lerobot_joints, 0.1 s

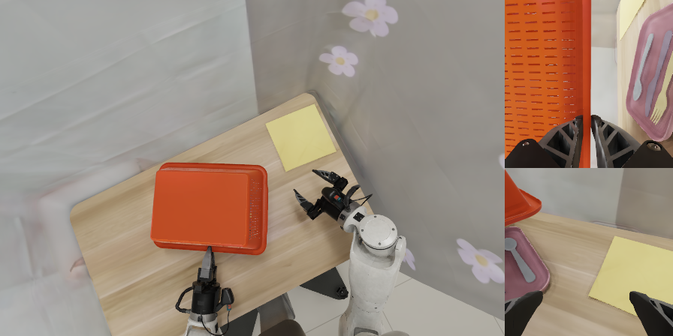R joints -108 -92 128 -134 -28 46 69, 347 -312 140, 77 19 -61, 24 -97 1, 82. L joints 130 -73 -79 -125 80 -18 1, 332 39 149, 81 -58 -10, -15 -4 -99, 6. Camera 390 -148 906, 11 -6 -99, -52 -85 0
{"right_j1.pos": -108.5, "right_j2.pos": -91.9, "right_j3.pos": 128.2, "right_j4.pos": -134.0, "right_j5.pos": -28.2, "right_j6.pos": 46.4, "right_j7.pos": 69.4, "right_grip.pos": 99, "left_j1.pos": 129.7, "left_j2.pos": -73.5, "left_j3.pos": -79.3, "left_j4.pos": -125.5, "left_j5.pos": 80.3, "left_j6.pos": -17.6, "left_j7.pos": 0.7, "left_grip.pos": 8}

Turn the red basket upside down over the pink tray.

{"right_j1.pos": -108.5, "right_j2.pos": -91.9, "right_j3.pos": 128.2, "right_j4.pos": -134.0, "right_j5.pos": -28.2, "right_j6.pos": 46.4, "right_j7.pos": 69.4, "right_grip.pos": 100, "left_j1.pos": 127.0, "left_j2.pos": -73.0, "left_j3.pos": -75.6, "left_j4.pos": -121.4, "left_j5.pos": 87.8, "left_j6.pos": -16.5, "left_j7.pos": 3.0, "left_grip.pos": 0}
